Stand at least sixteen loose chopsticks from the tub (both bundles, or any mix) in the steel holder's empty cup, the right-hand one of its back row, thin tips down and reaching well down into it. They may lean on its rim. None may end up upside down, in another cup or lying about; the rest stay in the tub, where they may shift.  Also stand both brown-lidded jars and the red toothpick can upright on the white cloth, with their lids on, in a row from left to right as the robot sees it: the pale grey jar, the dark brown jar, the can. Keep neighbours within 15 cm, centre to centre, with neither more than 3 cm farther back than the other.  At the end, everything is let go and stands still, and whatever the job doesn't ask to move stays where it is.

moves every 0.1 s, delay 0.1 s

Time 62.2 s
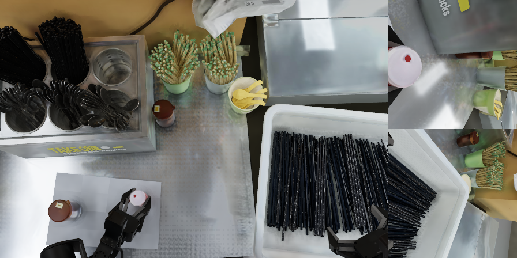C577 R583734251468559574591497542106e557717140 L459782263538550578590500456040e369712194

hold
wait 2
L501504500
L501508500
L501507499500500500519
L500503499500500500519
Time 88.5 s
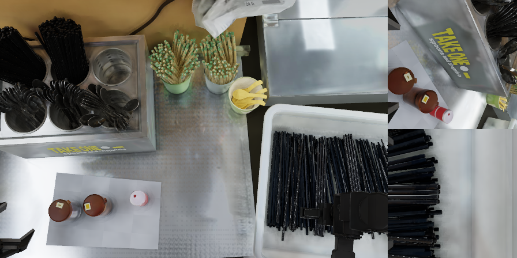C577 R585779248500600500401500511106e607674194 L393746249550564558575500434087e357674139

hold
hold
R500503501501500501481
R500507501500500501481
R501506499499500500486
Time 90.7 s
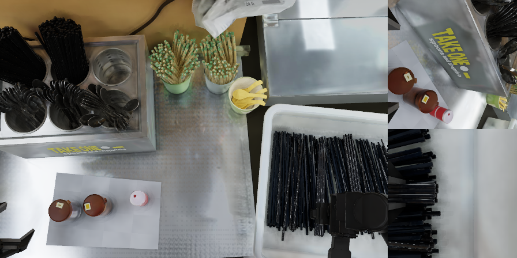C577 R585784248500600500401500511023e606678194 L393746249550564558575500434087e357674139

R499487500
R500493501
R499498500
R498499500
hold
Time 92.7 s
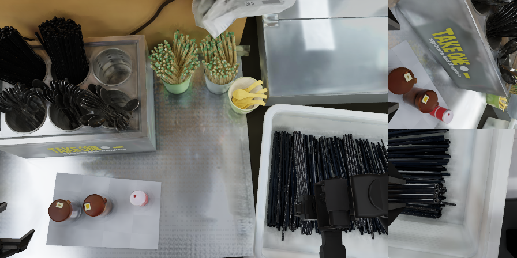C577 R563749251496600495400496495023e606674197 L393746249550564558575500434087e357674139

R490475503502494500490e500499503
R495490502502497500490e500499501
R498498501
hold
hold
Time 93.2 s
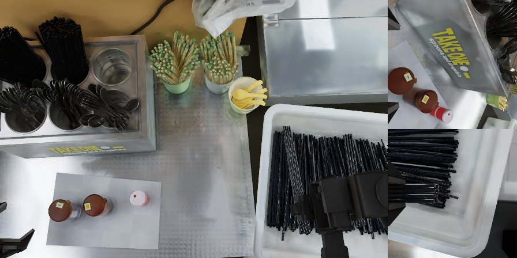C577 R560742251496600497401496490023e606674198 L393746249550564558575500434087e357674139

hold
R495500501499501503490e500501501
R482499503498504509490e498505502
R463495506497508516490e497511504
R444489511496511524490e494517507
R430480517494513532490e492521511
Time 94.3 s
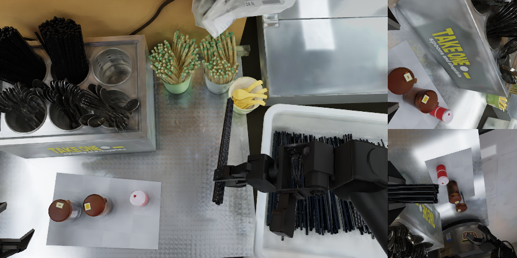C577 R506716271415553500450420533023e597688208 L393746249550564558575500434087e357674139

R443417569481520545490e469519534
R453422573479519542490e466515537
R459432576476519538490e462510539
R461447574475517532490e460505539
R460463570474515527490e458499539
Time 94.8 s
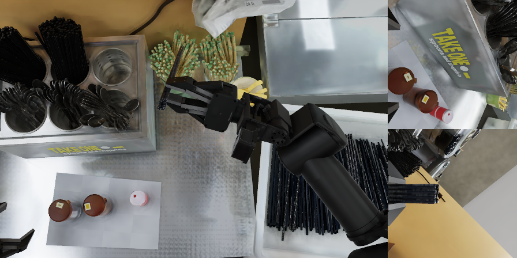C577 R480674315409479535541440569023e579696228 L393746249550564558575500434087e357674139

R457477563473514521490e457493537
R452491553473512514490e457489534
R448500540475510509490e458486530
R448508529477508504490e460483526
R450513518480507500490e463482522
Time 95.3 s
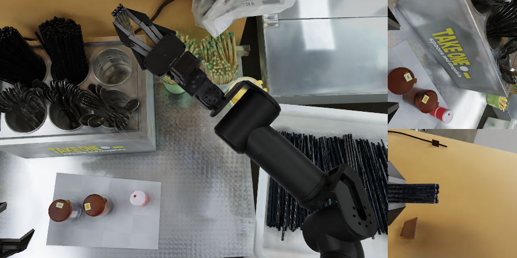C577 R460671341426480565567488573023e561693243 L393746249550564558575500434087e357674139

R455514510483506497490e467482518
R460514503487504496490e471483514
R469511500490503496490e477485511
R478509498493502496490e483488507
R487503499497502497490e490493504
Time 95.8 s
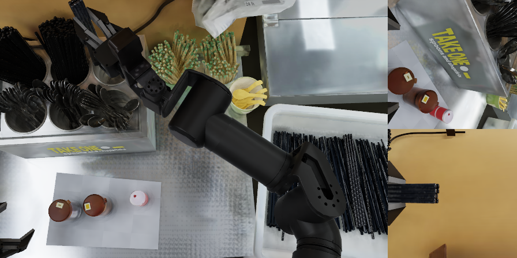C577 R439680345433504574574505567023e546686252 L393746249550564558575500434087e357674139

R494500500e495496502
R498498500
R500498501
R500498501
hold
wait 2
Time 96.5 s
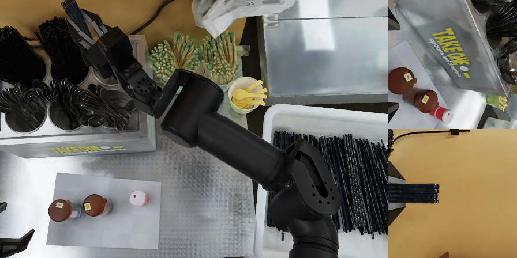C577 R438681345434506575575504566023e543685252 L393746249550564558575500434087e357674139

hold
R499511503498500500490e497503499
R498540510495500500490e489513496
R498576515491500500490e480524492
R500599512488500499490e476529489
R502593505490500498490e478527488
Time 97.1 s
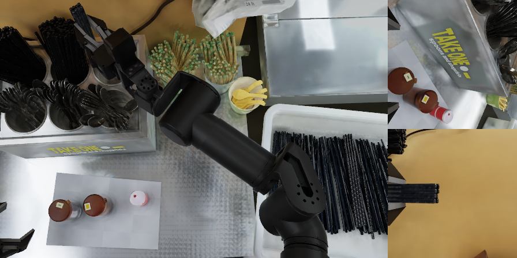C577 R437705350433512573574512566023e538690251 L393746249550564558575500434087e357674139

R502564500494500498490e485518491
R501529499497500499490e493508496
R500506499
hold
hold
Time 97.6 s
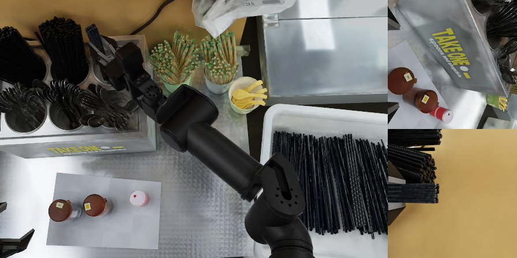C577 R438720350433517573575514565023e533696248 L393746249550564558575500434087e357674139

hold
hold
R500501500500500500516
R500501500500500500516
R500501500500500500512
hold
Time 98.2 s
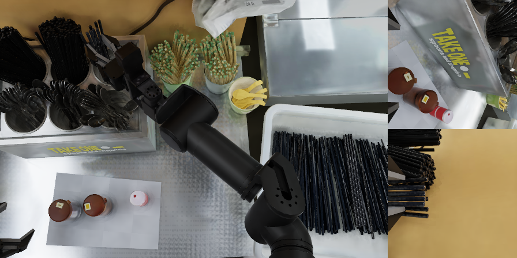C577 R438720350433517573575514565036e533696248 L393746249550564558575500434087e357674139

hold
hold
hold
R503496497
R506491494
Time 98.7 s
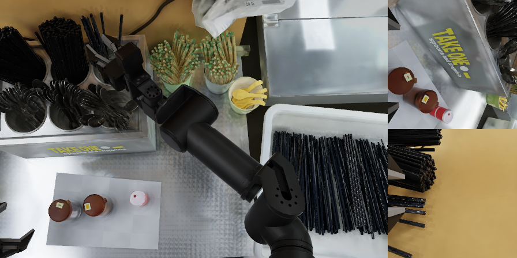C577 R438720350433517573574514565038e534696248 L393746249550564558575500434087e357674139

R507489493
R507488493
R507488493
R507488494
R506487494
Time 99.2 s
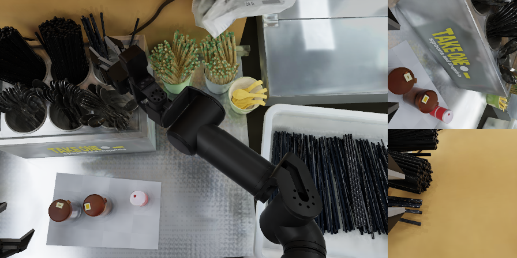C577 R441715346433517572574514565038e541695248 L393746249550564558575500434087e357674139

R506488495
R504492498
R501497500
R500498500
hold
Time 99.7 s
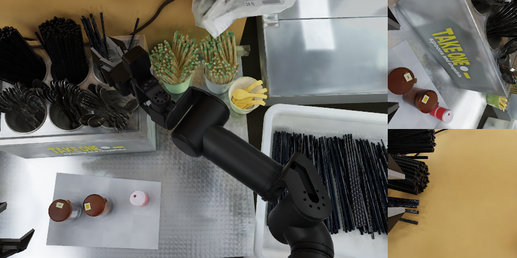C577 R443712344433517572574514565038e545695248 L393746249550564558575500434087e357674139

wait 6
R503499501e502500500
R511496504504499499500e508500499
R523492507509498498500e516501497
R534490508513497497500e524501494
R542491505516494495500e531501492
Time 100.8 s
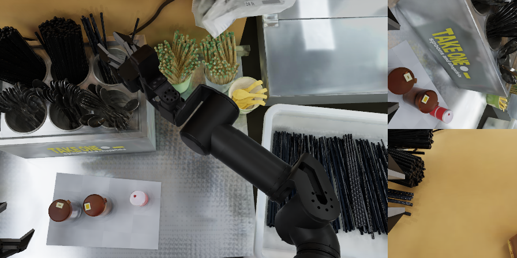C577 R451708346431510572573504569038e552694246 L393746249550564558575500434087e357674139

R549492500518492492500e536500489
R554495493520490489500e541499485
R556501483521488485500e543497482
R559511474520485479500e546494478
R561521465518483474500e546491475
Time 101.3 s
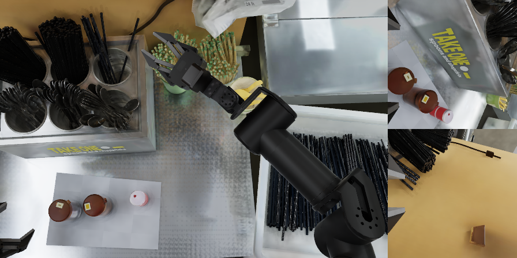C577 R475705341419504559554465576038e569693239 L393746249550564558575500434087e357674139

R564531458516482471500e545488472
R568543451513481467500e543485470
R576552447509480462500e540482468
R584556445505481460500e536480467
R592554445503482460500e532478467
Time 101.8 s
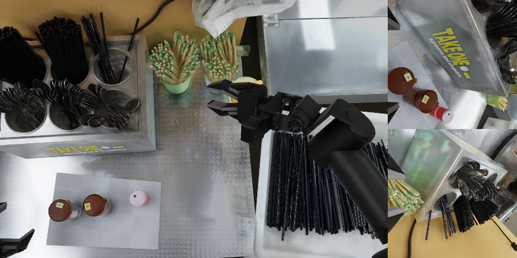C577 R515729312420552529482432572038e592684222 L393746249550564558575500434087e357674139

R597550445499484460500e528477468
R598542448497486462500e523477470
R594531451496488465500e518478473
R586521457494491469500e514481476
R572512464494493474500e510484481
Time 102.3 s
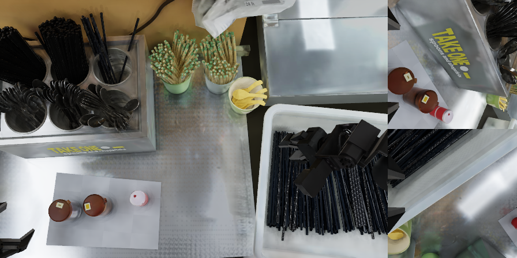C577 R560748287462592510431465564038e603674209 L393746249550564558575500434087e357674139

R553507473496495481500e507488486
R531503484498497489500e504493492
R512502493498498496500e501498497
R502502497
hold
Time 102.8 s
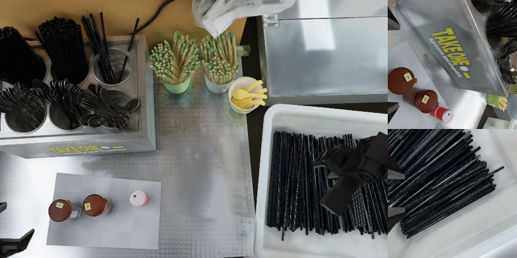C577 R578750277484599503421486560038e605669203 L393746249550564558575500434087e357674139

hold
hold
R501502500e500500499
R503504500502499499500e500500499
R506508501504497498500e501500498
R508512500504495497500e500501498
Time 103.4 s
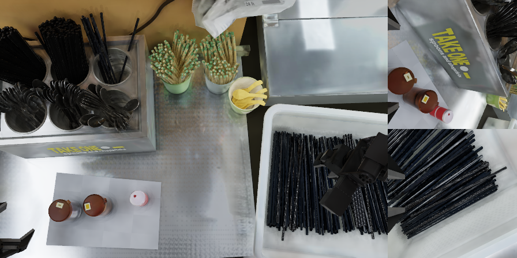C577 R580752277486599506420485558038e605669203 L393746249550564558575500434087e357674139

R510515500505493497500e500502499
R512518499506491496500e500502498
R515520496505490496500e500502498
R516521493504489496500e500502498
R518522491503488495500e500502498
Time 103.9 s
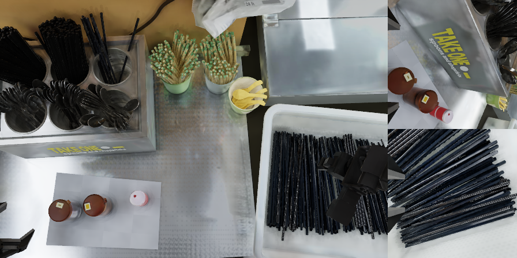C577 R586761277491599514410486541038e606670202 L393746249550564558575500434087e357674139

R518522487502487496500e501502497
R520522484501486496500e501502497
R522521481499486496500e501502497
R522520478497487496500e500502498
R523518477496488496500e500502498
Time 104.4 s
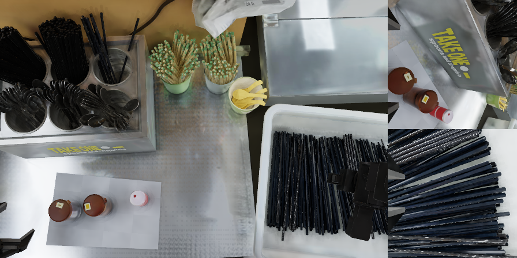C577 R596771269495599513402493516038e606671200 L393746249550564558575500434087e357674139

R523516476495489497500e500501498
R522514476494490497500e500501498
R521511476494492497500e500501498
R519509479495493498500e501501497
R517507483495495498500e500501498
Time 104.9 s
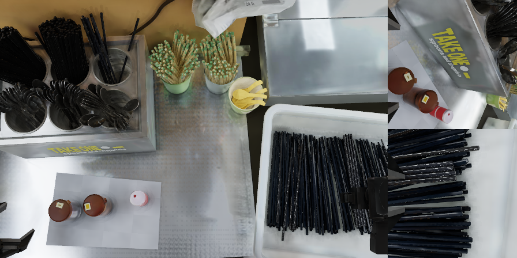C577 R607778258498600504400498498038e606672199 L393746249550564558575500434087e357674139

R512505486496497498500e500501499
R507503492498498499500e500500499
R503501496e500500499
R501500498
hold
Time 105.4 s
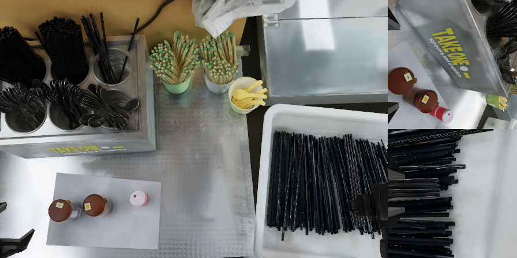C577 R610779254500600500400500495038e606672199 L393746249550564558575500434087e357674139

R501501498
hold
R503503499
R505506499
R505506500
R502507500
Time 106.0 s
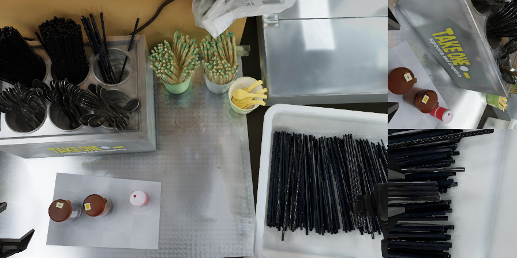C577 R611780254500600500400500495038e606673199 L393746249550564558575500434087e357674139

R500508500
R500508500
R500507499
R500506499
R500506499
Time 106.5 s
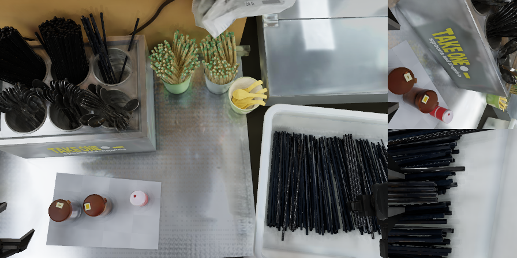C577 R612783254500600500400500495038e605675200 L393746249550564558575500434087e357674139

R500506499
R500504500
R501502500500500500472
R500501500500500500472
R500501500500500500481
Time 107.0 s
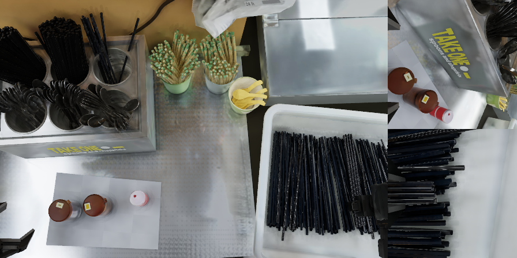C577 R612785254500600500400500495023e605676200 L393746249550564558575500434087e357674139

R500500500500500500487
R500500500500500500487
R500501500500500500487
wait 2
R500494500
R500488500
R501487501
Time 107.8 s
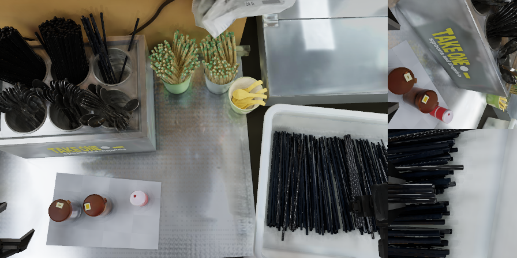C577 R611783253500600499400500495023e605675200 L393746249550564558575500434087e357674139

R501492503
R500497502
R500498502
R500498502
R500498502
R500498502
hold
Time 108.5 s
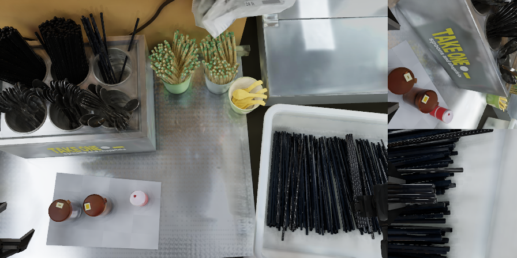C577 R612782254500600500400500495023e606674199 L393746249550564558575500434087e357674139

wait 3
R499500500e500500500
R496499499499501501490e500500501
R492497499499503501490e500500501
R489496499499504501490e500500501
R484495498498505502490e500499501
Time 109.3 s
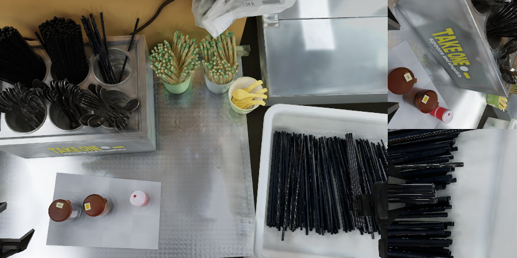C577 R608780254498600499400498499024e606673200 L393746249550564558575500434087e357674139

R481493497497505503490e500499501
R479490498497505503490e500499501
R475488498497506504490e500499501
R472485497496505505490e500498501
R472482496496504505490e500498501
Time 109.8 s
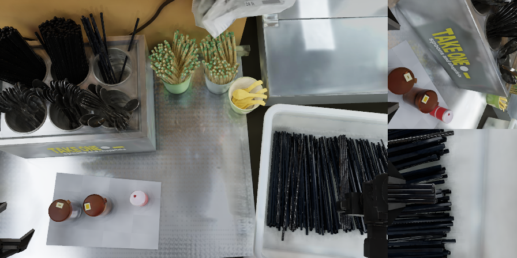C577 R596774252491599493401492510023e606672200 L393746249550564558575500434087e357674139

R471480496495504505490e500498501
R471478495494503505490e500498502
R471475496495501506490e500498502
R471473497496500507490e500498501
R473471497496500507490e500498501
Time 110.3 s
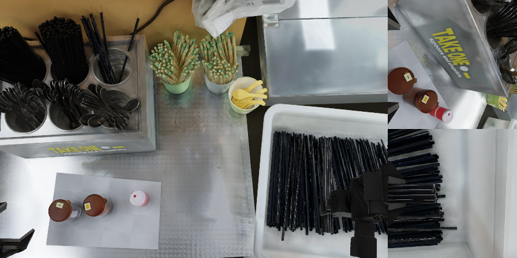C577 R580762250479597484403482516024e606671201 L393746249550564558575500434087e357674139

R476470497496499506490e500498502
R479470498497498506490e500498502
R481471498497498506490e500498502
R484472499498497506490e500498502
R486475499499497506490e500499502
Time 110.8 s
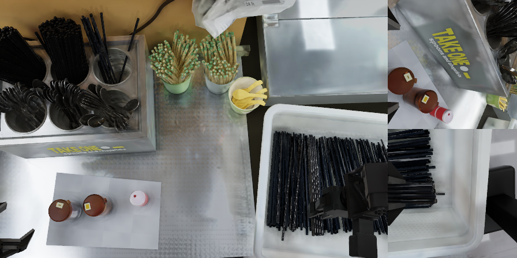C577 R570747249470593478405472514024e606670201 L393746249550564558575500434087e357674139

R489478499499497505490e500499501
R491481499499497504490e500499501
R493485500500498503490e500499501
R495489500500498503490e500500500
R498494499e500500501
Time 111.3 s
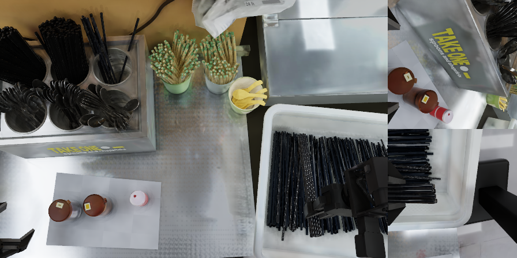C577 R565736249464590476407465510024e606670202 L393746249550564558575500434087e357674139

Re500500500
hold
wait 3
R494499501499501502490e499501501
R479495507499504508490e498504504
R460488515498507515490e496508508
